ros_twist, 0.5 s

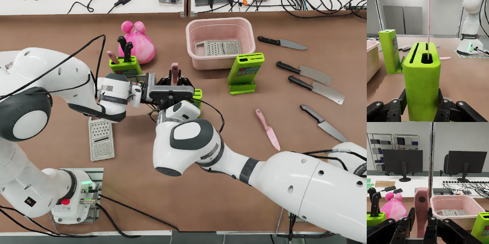R 350 58 378, 96 -3 -27, -3 -100 2, 24. L 361 57 134, -3 -94 -34, -100 3 0, 49. Camera -45 29 1035, 32 1 -95, -1 -100 -1

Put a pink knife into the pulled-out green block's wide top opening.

right_twist: {linear: {x: 0.003, y: 0.000, z: -0.118}, angular: {x: 0.00, y: 0.00, z: 0.00}}
right_gripper: {position: 0.000}
left_twist: {linear: {x: 0.000, y: 0.000, z: 0.000}, angular: {x: 0.00, y: 0.00, z: 0.00}}
left_gripper: {position: 0.009}
